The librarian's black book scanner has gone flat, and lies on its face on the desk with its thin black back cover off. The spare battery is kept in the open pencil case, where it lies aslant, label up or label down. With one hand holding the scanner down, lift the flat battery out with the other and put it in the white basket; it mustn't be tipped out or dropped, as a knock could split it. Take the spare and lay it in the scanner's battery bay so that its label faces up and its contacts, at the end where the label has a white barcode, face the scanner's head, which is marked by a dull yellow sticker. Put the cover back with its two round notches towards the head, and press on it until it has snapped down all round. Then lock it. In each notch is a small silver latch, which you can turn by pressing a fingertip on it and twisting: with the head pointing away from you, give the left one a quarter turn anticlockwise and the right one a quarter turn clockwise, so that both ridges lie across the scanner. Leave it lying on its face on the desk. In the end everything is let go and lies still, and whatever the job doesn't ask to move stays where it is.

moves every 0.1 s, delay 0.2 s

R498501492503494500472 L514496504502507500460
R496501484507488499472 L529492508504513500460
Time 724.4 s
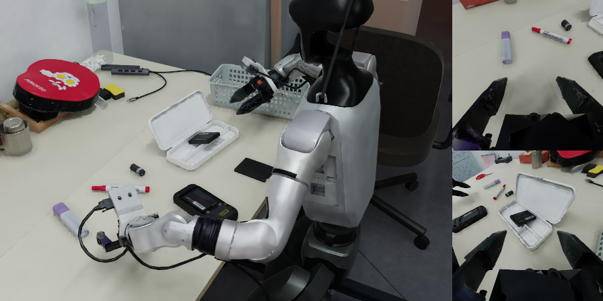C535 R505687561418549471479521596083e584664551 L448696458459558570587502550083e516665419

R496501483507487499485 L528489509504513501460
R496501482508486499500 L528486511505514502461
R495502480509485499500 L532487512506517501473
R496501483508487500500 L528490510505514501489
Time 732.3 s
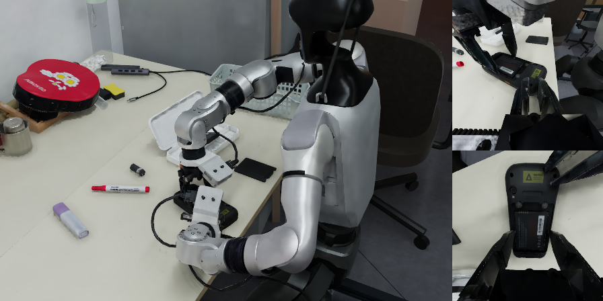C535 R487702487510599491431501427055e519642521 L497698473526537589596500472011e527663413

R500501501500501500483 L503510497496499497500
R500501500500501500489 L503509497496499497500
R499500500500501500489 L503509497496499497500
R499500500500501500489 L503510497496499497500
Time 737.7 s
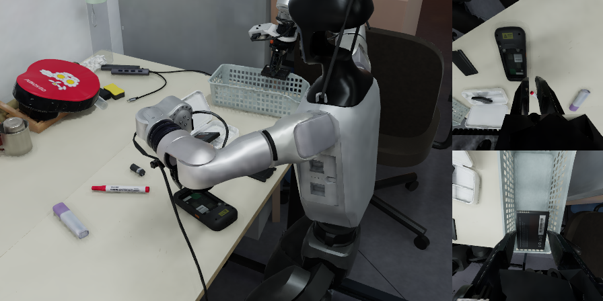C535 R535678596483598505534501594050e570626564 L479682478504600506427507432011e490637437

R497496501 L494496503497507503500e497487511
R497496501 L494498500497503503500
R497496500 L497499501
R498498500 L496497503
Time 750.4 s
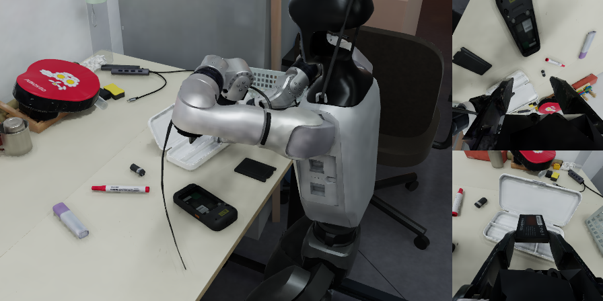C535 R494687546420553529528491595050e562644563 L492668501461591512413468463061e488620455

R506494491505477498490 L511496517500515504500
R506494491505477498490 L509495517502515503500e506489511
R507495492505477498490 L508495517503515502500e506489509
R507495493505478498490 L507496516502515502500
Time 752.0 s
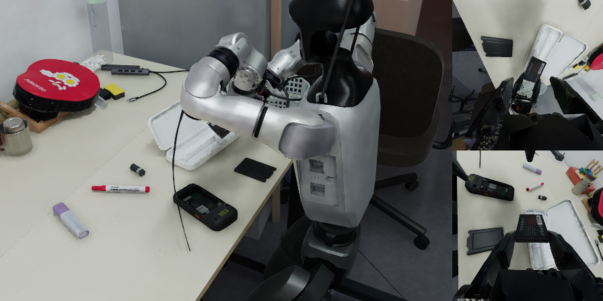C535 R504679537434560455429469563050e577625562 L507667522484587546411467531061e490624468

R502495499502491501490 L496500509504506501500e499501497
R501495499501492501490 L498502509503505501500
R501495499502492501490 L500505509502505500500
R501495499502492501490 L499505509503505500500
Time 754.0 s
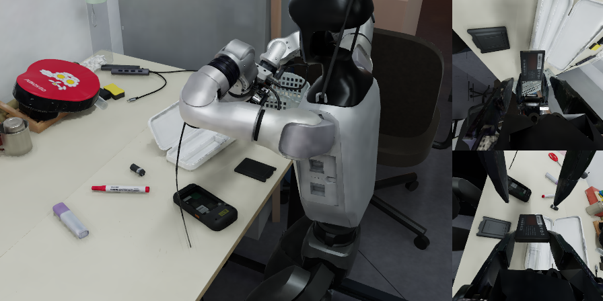C535 R506676536446563444416465542050e576625563 L507669529493584555417465543061e489628469

L497511508
L498510507e502496503
L500509506499500499500e502495503
L500507504
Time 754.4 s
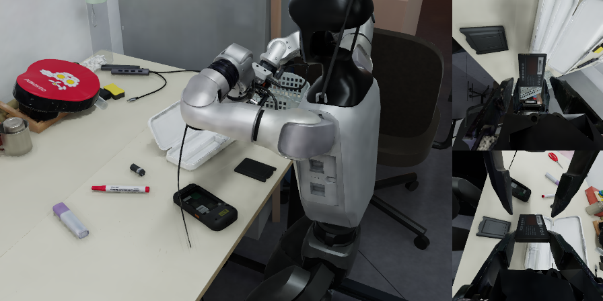C535 R506676537446563444416465542050e576625563 L506674532494584553416466543061e489629470

L501507503
L501506504
L500507504
L500506504
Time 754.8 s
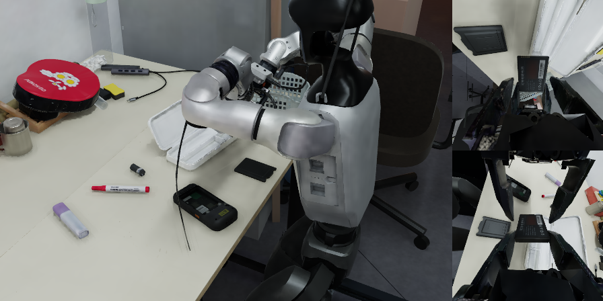C535 R506676537446563444416465542050e576625563 L506676533494585552416467543061e490629471

L501503502e501495501
Le501494500
hold
hold
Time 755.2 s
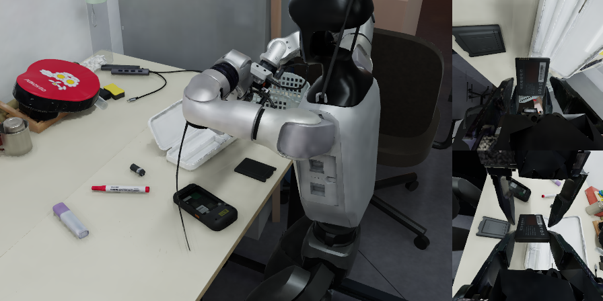C535 R506676537446563444416465542050e576625563 L506678534494585553416467543061e490629472

hold
hold
hold
hold
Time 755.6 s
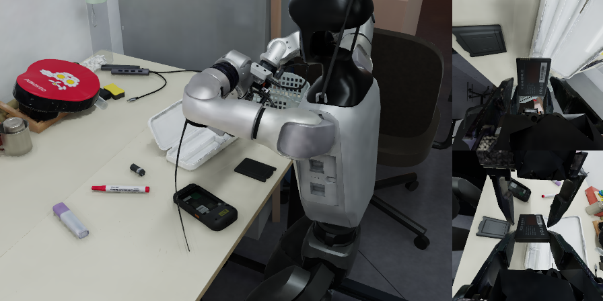C535 R506676537446563444416465542050e576625563 L506678534494585552416468543061e490628472

hold
hold
L500499500500500500495
L500498499500500500495
hold
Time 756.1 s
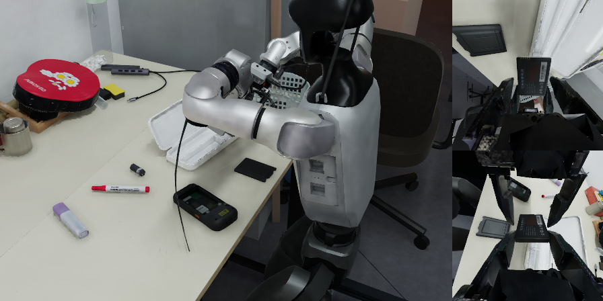C535 R506676537446563444416465542050e576625563 L506678534494585552416468543060e490628472

hold
hold
hold
L500499500500500500482
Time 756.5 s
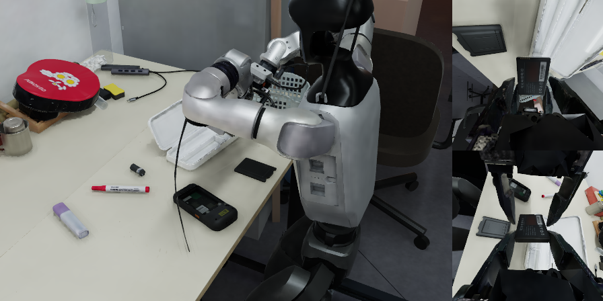C535 R506676537446563444416465542050e576625563 L506677534494585552416468543057e490628472

L500500500500500500482
L500500500500500500490
L500500500500500500490
L500500500500500500490
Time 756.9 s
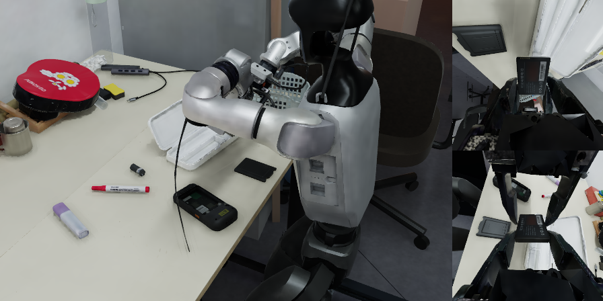C535 R506676537446563444416465542050e576625563 L506677534494585552416467543050e490628472

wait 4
R500500500500500500526
R500500500500500500526
R500500500500500500518
hold
hold
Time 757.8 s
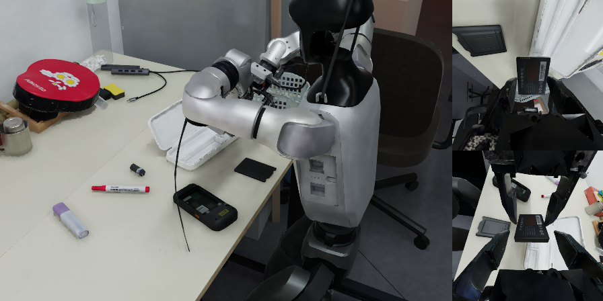C535 R506676537446563444416465542075e577625563 L506677534494585552416467543050e490628472

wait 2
R508491508
R517482515501499499500
R517488509505492499500 L498494490497494497490
R512499498508485498500 L495488479493487493490
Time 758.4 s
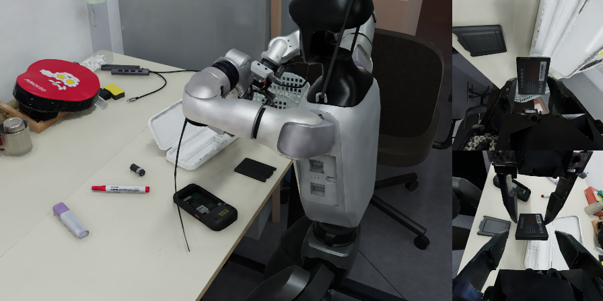C535 R509673540446564445416465542075e578624562 L506677534494585552416467543050e490627471

R508510491511481497500 L493491472490482491490
R507514491513481497500 L493496472489481490490
R506516490514481497500 L493503473489481490490
R505517490514481497500 L491504474489481490490
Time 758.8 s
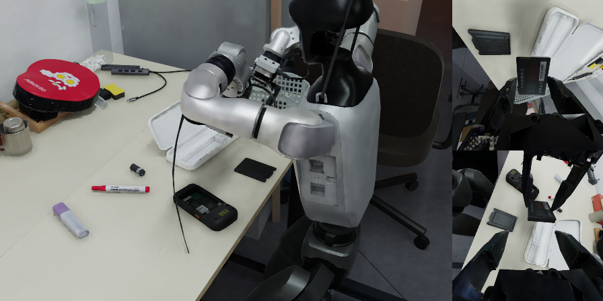C535 R512674537458570443410463521075e578623562 L504674526493590543407478529050e489625469

R505517490514481497500 L491508473488481490490
R505517490514481497500 L491509473488481490490
R505516491514482497500 L491510473488481490490
R505516491514482497500 L491510474489481489490
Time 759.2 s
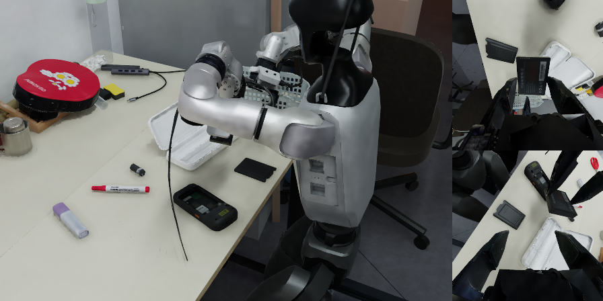C535 R513679534472580447407464494075e573626563 L500675518495595531401492509050e489623465

R505516491514481497500 L491509474489481489490
R505517491514481497500 L491509474489481490490e501493492
R506517492514481497500 L491509474488481490490
R507517492514482497500 L491510474488480490490
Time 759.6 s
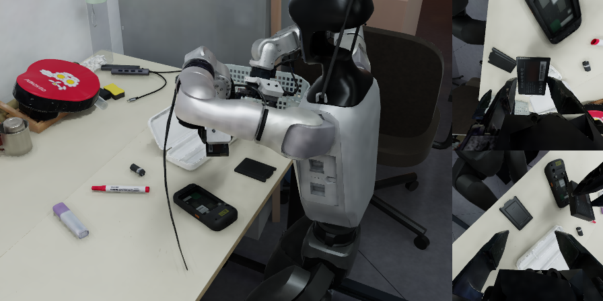C535 R515684529486588455411469468075e567628564 L496678509500598518401503487050e488622462

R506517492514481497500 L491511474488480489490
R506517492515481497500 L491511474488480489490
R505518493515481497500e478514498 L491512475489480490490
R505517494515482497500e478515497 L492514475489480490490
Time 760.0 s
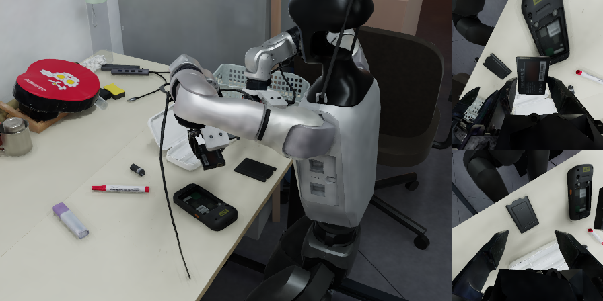C535 R516689525497594467420478444075e559631564 L492681502508599507408510463050e488621459

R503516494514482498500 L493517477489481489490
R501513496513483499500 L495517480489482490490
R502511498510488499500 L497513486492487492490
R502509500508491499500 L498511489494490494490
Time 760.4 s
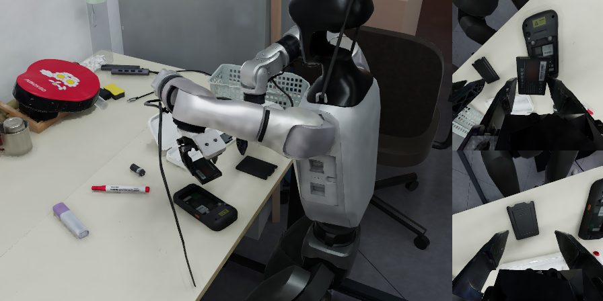C535 R518694522505598479433488427076e553635563 L490685495517598499418514444050e488623459

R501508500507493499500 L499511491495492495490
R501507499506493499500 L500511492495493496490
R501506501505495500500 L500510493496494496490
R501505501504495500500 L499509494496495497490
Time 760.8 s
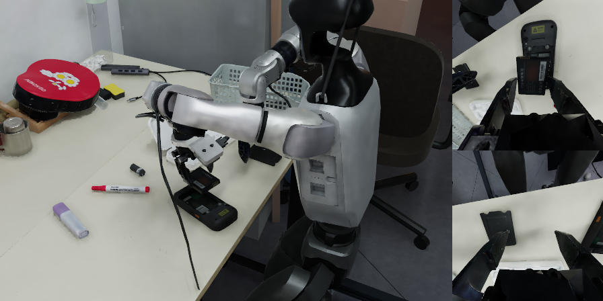C535 R518697521508599489442495419076e548637561 L488690492524597495427515433050e487626460

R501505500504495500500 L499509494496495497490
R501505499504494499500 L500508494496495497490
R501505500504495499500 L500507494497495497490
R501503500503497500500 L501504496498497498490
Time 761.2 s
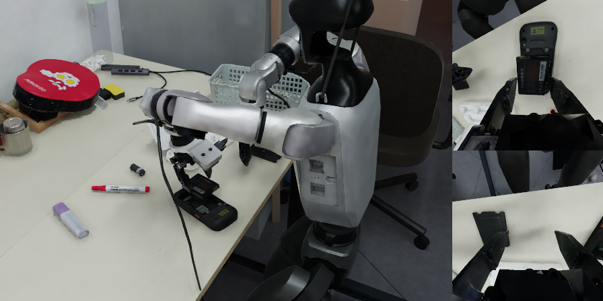C535 R519698521509599492446498416076e546638561 L488692491527596493431514429050e487627461

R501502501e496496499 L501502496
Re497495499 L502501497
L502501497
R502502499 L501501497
